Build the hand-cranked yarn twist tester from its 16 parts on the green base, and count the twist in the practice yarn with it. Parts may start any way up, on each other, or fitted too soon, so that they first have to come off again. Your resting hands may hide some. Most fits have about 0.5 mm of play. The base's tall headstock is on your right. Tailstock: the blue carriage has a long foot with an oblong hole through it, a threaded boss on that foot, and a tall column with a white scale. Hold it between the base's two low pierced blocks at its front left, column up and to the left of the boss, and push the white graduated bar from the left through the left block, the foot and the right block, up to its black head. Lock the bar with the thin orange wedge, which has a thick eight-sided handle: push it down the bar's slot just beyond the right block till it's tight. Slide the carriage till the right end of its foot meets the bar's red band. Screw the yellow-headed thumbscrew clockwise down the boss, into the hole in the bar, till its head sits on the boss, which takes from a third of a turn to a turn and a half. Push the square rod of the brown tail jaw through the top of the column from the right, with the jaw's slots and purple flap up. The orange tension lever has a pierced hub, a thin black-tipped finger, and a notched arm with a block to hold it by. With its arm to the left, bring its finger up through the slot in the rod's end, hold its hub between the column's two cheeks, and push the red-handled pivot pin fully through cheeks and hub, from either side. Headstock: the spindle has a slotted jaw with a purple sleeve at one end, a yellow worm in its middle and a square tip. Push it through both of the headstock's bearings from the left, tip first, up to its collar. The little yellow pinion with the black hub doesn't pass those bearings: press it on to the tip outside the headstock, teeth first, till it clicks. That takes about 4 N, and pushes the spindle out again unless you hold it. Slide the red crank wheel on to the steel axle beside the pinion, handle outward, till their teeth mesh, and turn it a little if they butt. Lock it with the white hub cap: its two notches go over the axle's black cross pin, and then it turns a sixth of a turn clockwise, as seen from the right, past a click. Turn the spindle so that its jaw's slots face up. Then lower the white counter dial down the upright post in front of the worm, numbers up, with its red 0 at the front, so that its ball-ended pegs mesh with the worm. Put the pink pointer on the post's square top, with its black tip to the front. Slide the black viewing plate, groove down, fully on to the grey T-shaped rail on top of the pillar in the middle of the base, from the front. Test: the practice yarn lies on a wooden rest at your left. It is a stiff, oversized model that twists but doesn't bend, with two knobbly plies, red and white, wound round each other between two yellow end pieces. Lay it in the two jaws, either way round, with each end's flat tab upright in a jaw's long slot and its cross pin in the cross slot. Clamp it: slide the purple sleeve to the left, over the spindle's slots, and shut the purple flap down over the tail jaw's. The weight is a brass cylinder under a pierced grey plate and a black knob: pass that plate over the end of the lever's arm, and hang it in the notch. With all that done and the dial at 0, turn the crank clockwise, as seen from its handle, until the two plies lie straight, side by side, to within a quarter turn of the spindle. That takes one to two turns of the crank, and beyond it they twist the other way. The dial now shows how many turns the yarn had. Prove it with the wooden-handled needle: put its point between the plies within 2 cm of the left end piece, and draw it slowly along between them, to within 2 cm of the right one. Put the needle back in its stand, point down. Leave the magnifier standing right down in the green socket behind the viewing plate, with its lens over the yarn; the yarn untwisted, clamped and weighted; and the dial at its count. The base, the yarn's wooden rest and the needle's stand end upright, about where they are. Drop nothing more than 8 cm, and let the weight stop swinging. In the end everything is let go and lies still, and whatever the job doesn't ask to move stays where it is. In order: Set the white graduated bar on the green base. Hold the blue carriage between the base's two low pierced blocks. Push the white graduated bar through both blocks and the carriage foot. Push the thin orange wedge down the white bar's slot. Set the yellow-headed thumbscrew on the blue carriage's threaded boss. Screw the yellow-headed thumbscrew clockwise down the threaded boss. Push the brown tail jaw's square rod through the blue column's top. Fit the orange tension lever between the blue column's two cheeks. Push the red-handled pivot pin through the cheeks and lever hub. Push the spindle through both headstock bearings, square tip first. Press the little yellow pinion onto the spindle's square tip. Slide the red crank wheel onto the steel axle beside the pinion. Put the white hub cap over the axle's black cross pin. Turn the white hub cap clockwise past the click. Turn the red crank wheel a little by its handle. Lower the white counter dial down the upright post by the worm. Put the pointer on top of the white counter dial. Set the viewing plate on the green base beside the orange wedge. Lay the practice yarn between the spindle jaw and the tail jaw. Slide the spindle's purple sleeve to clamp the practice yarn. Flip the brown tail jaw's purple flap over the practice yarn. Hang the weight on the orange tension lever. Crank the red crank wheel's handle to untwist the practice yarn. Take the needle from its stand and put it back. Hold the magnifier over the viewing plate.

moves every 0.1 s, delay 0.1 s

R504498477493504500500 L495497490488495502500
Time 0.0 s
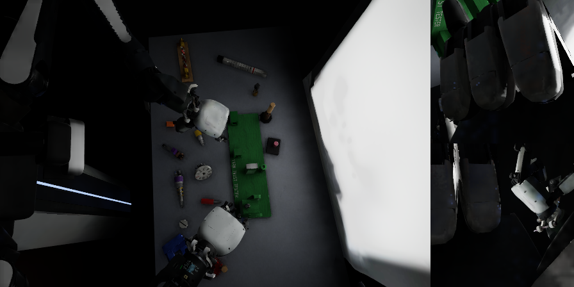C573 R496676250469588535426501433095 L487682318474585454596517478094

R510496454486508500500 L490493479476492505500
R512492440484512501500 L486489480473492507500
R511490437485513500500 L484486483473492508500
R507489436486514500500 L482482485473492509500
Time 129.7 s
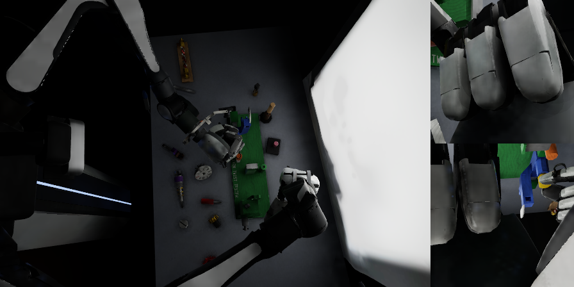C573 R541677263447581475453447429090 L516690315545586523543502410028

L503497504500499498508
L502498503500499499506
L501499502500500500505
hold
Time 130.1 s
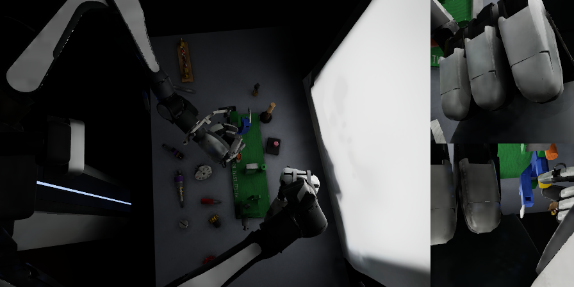C573 R541677263447581475453447429090 L516690315545586523543501410034

L501499501
hold
hold
L501504499500483500500
L501508498499466500500
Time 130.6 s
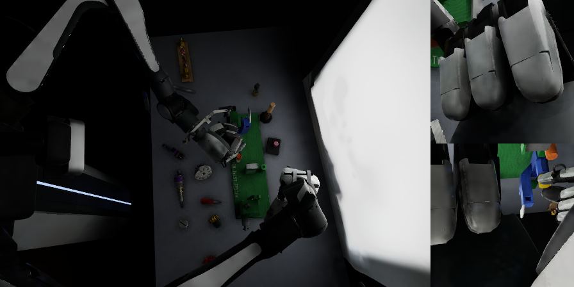C573 R541677263447581475453447429090 L517689317546585527547503412034

L496512491494458503500
L492511484495457503500
L493508482495459502500
L497503486497460500500
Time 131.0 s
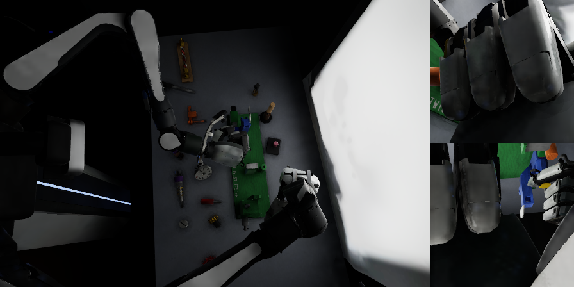C573 R541677263447581475453447429090 L517692319525585546586502449034

L499501489498476499500
L500501490499492499500
L499501494
hold
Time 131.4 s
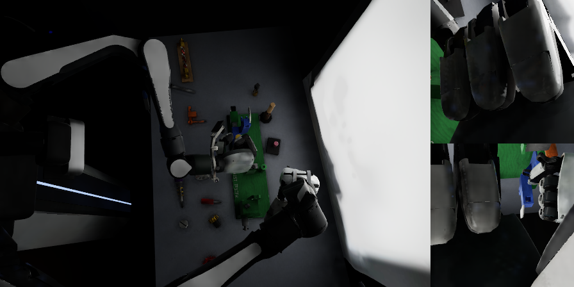C573 R541677263447581475453447429090 L517692315512586549597501475034

hold
hold
L500500500500500500463
L500500500500500500463
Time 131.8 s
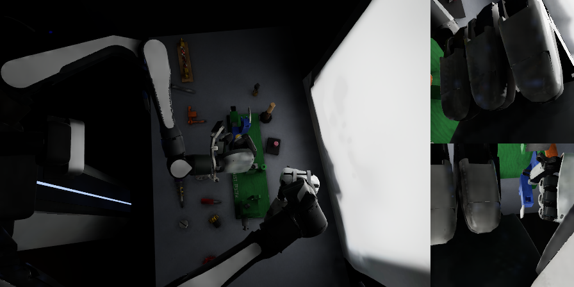C573 R541677263447581475453447429090 L517692315512586549597501475029

L500500500500500500479
L500500500500500500484
L500500500500500500484
L500500500500500500484
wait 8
L500500500500493500490
L500500500500486500490
